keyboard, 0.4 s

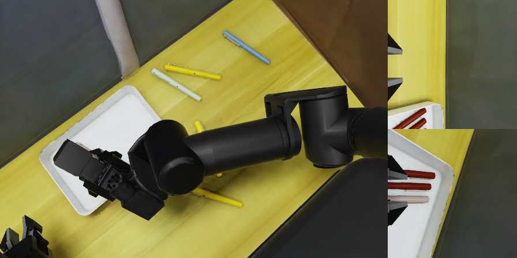R -220 775 98, -58 74 33, 50 0 87, 30. L -339 743 -35, -44 71 55, 78 -1 63, 31. Camera 857, 0 98 22, 100 0 0

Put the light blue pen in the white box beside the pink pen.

R> d15 r33 w12 z2 L> x1
